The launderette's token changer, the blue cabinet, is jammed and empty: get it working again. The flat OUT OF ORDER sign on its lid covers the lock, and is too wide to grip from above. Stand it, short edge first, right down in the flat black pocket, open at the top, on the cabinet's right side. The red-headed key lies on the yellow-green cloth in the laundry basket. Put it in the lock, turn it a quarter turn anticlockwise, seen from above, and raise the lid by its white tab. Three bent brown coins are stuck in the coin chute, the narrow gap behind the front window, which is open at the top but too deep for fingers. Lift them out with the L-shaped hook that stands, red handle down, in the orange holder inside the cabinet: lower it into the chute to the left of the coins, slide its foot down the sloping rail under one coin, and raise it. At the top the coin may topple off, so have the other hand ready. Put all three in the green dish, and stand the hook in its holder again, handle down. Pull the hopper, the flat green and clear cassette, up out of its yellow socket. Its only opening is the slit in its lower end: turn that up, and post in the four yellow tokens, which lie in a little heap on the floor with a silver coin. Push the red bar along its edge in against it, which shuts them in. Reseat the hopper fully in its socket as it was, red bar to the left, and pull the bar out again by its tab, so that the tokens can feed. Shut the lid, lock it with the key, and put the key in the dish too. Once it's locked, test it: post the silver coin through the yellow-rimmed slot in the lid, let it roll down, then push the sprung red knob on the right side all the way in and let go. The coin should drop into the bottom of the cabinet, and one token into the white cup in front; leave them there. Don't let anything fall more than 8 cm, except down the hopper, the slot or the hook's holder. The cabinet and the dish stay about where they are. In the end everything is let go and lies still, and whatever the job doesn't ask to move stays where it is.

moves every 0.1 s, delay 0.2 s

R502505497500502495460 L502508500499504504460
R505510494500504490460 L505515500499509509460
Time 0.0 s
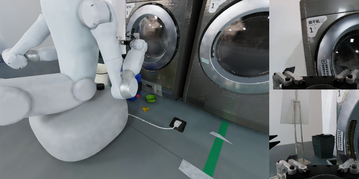C529 R478544539459500591591504541097e485582389 L436537556568475569572511432096e327553432

R507518489499507483460 L506526501499514515460e453481549
R509523485499510477460 L507532502498518519473e450477560
R509527481499509475468e508485459 L508537501498520522484
R509529480500508474481e509482459 L507536502498519521493
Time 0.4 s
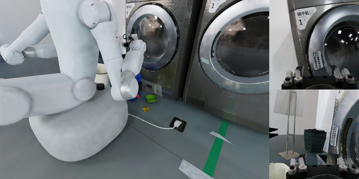C529 R483552535471509595594482530043e486579381 L440547555584492554554520419047e316548446

R511534479500506473494 L507536503498519521500
R510536478500504474500 L507535504498520521500
R513537477502503474500 L507535505499520521500
R514539476503501474500 L507535505499519521500
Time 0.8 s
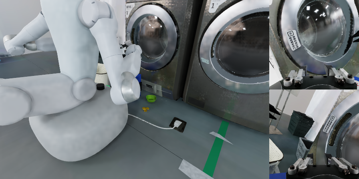C529 R489564528487515598582446519025e489572366 L444562554594521527520528406040e306540473

R516546475503499474500 L507535504498519521500
R517546475504497474500 L507536503497520521500
R519550473505495475500 L506537504497520521500
R521551472506493476500 L508532502498517517500
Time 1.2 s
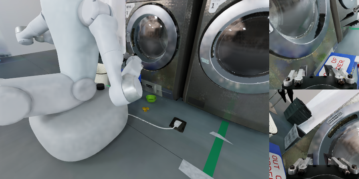C529 R494578518491510599554417513025e491565354 L447577554587549498483526405040e306528504

R515536483502496486500 L501524505499511513500
R515537482503493488500 L496526506499510514500e523519522
R508519488504494491500 L500520504499509511500e522538511
R519539481503494488500 L510520502498512512500
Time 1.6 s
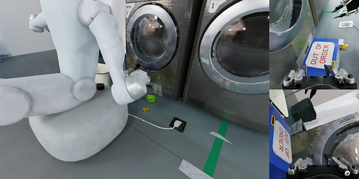C529 R499590510482502598529404507025e495561352 L448589555571568480459517411040e316519528

R517542475508485484500 L507525503498514515500
R528560468506482484500e541500532 L510522503497513513500
R528557470502483488500e546496537 L505519504498510511500
R523555471498483492500 L505515503499508508500
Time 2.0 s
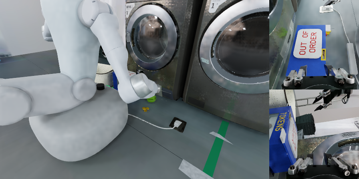C529 R506605501464496593508400498025e502562359 L450598555552578465440504420040e330534535

R515540479497488496500 L502508502499504504500e513494512
R512527489497494498500 L502502501e502487509
R503513495499497499500e514495511 L497502502
R502505499e511494505
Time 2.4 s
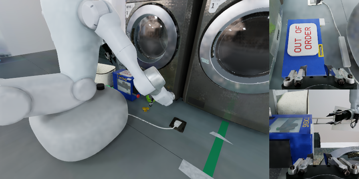C529 R513620493447501585499400500025e514561371 L452602555544581461435499424040e339536540

R498504497
R500503498
hold
hold
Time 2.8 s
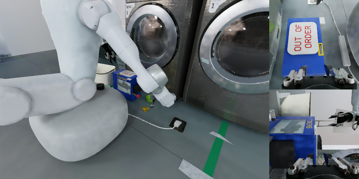C529 R513621492447501585499400501024e517560374 L451602555544581461435499424040e339535541

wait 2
R499500507 L508508501
R497500515 L516517501
R495498524 L530533499500499500500
R494498527e510500518 L539544500e537521505
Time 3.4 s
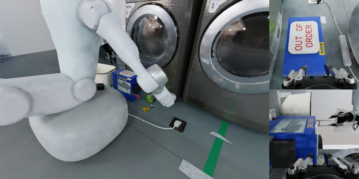C529 R513622495447502585498400501024e518560376 L454605556544581461435499424040e342537541

R494498528500499501500e512498521 L534539494e532516504
R491503524 L523529493
R492503525 L519515489
R492500527 L520506484
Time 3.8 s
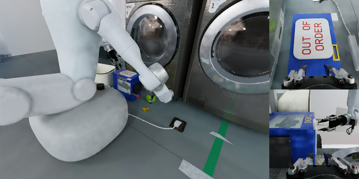C529 R511621506446502584499400501024e520561382 L467620554544581462436499424040e353544542

R493499527e508500523 L521500483
R493499527500499501500e510498524 L522499482
R492503519 L522499481
R493503515 L522499481
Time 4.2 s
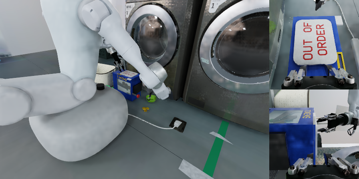C529 R509620517446501584499400501024e520563389 L475621548544581462436499423040e358547542

R497501508 L518499484e511501502
R499499503e508494507 L515499487e509500502
Re508493504 L508500493
R498503498 L504500496
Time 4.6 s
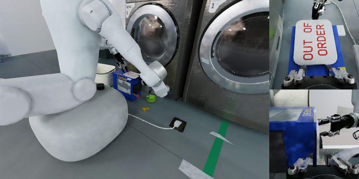C529 R508620521446500584500400501024e522563394 L482621543544581462436499423040e362549542

R498503499 L501500499
hold
hold
hold
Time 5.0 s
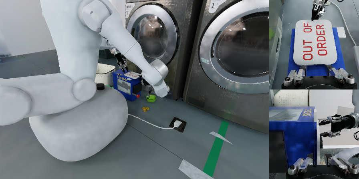C529 R508621521446501584500400501024e523561394 L482621542544581462435499424040e363549542

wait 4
R500499500500500500476 L499497501504502499506
R500500500500500500476 L497494503508505498506
R500500500500500500485 L492489506515510497500
R500500500500500500495e507494504 L489486510521514496500
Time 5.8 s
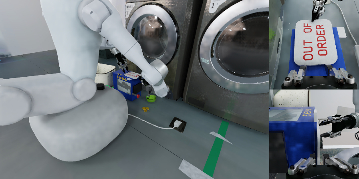C529 R507621521446501584500400501006e524561395 L482620542544583465433504426044e361547543

R500500500500500500495e508493504 L488482508523516495500
R499501498500499500495 L487482507523516495500
R508491496498500498495 L486482507522516495500
R517482495496500495495 L485482508521517495500
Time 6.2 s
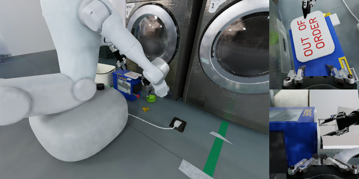C529 R507621520445501584500400501006e526558394 L478615547543589484421530447045e354541545

R526465486490500487495e532450463 L479485512522517495500
R530452481485500481495e536431452 L474488515522517495500
R526448477484499478495 L466494517520517496500
R519454478484499479495 L461498520520518497500
